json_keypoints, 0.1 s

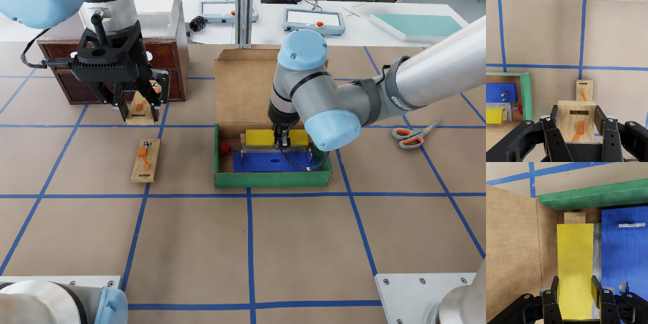R 462 -79 44, 31 1 -95, -95 -2 -31, 44. L 364 212 201, 0 0 -100, -2 100 0, 52. Camera -78 32 577, 65 -3 -76, -2 -100 2
{"right": {"points": [425.2, -79.7, 158.6, 492.6, -78.1, 54.3, 431.7, -79.1, 34.6]}, "left": {"points": [364.3, 211.8, 321.4, 363.0, 248.1, 201.4, 364.5, 175.7, 201.4]}}

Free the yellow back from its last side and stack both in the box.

{"right": {"points": [426.4, -79.5, 150.1, 500.9, -77.8, 48.1, 425.7, -79.2, 23.8]}, "left": {"points": [364.2, 212.0, 321.4, 363.5, 228.5, 201.4, 364.2, 195.6, 201.4]}}
